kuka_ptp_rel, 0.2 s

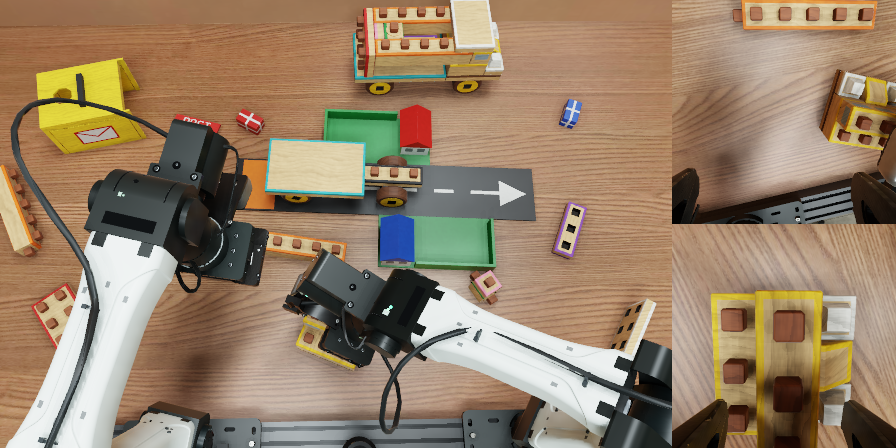R joints 59 89 59 -46 -3 -7, 157 24 97, 10 24 -97, 92 -40 0, 57. L joints -14 78 78 -84 7 -4, 221 170 218, 8 -14 -99, -20 -97 12, 77. Camera 18 44 908, 34 -2 -94, -3 -100 1

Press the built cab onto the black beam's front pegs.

R: PTP_REL {A1 0.02, A2 0.75, A3 -0.82, A4 1.80, A5 0.01, A6 0.03}
R: GRIP(57.3)
L: GRIP(78.1)
